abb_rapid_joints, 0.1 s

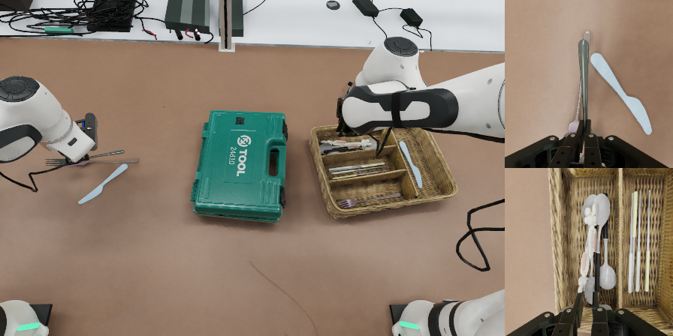R joints 29 15 -10 -127 5 145 95, 533 -313 112, 1 1 -100, -97 -22 -1, 16. L joints 54 19 -60 -150 45 157 33, 443 439 72, 1 0 -100, -97 -23 -1, 5. Camera -2 2 903, 45 -5 -89, 0 -100 6
T_ROB_R: MoveAbsJ [28.9,15.0,-10.2,-126.8,4.8,145.3,95.1], vmax, fine, tool0;
T_ROB_R: g_MoveTo 16.3;
T_ROB_L: MoveAbsJ [54.1,18.6,-60.4,-150.0,45.1,157.2,33.0], vmax, fine, tool0;
T_ROB_L: g_MoveTo 5.2;

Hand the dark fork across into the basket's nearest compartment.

T_ROB_R: MoveAbsJ [29.1,11.7,-10.4,-127.4,4.2,143.0,93.4], vmax, fine, tool0;
T_ROB_R: g_MoveTo 16.7;
T_ROB_L: MoveAbsJ [69.0,14.7,-77.3,-151.8,32.6,154.4,41.0], vmax, fine, tool0;
T_ROB_L: g_MoveTo 0.4;
